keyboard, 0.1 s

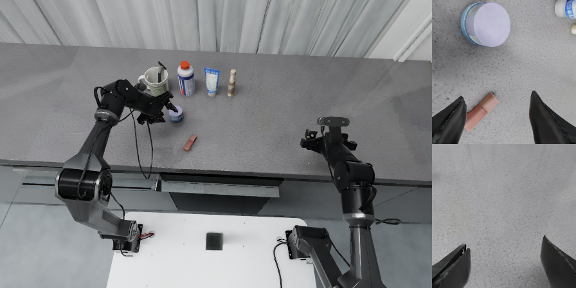R 326 600 370, 7 56 82, 100 -3 -6, 59. L -152 667 486, 45 84 29, 75 -53 39, 51. Camera 795, 2 88 48, 100 -2 0

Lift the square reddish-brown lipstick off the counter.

L> d4 f2 s6 i1 e3 j2
